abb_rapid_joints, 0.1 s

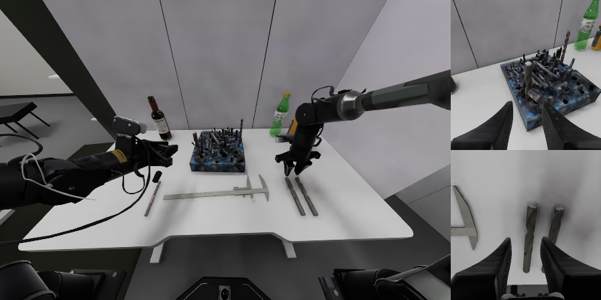R joints 12 108 -66 -3 62 7, 302 -256 80, -13 -4 -99, 9 -100 3, 32. L joints -26 71 -22 -1 -21 2, 308 162 197, 83 -39 -41, -43 -90 -1, 32. Camera 17 -11 456, 73 0 -68, 0 -100 0
T_ROB_R: MoveAbsJ [11.9,107.8,-66.1,-2.9,62.2,7.2], vmax, fine, tool0;
T_ROB_R: g_MoveTo 31.9;
T_ROB_L: MoveAbsJ [-26.3,70.6,-21.7,-1.2,-21.0,1.9], vmax, fine, tool0;
T_ROB_L: g_MoveTo 31.6;

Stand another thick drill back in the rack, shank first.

T_ROB_R: MoveAbsJ [10.0,110.5,-68.1,-1.5,65.2,6.0], vmax, fine, tool0;
T_ROB_R: g_MoveTo 31.7;
T_ROB_L: MoveAbsJ [-26.7,68.0,-20.8,-2.7,-18.4,2.9], vmax, fine, tool0;
T_ROB_L: g_MoveTo 31.8;
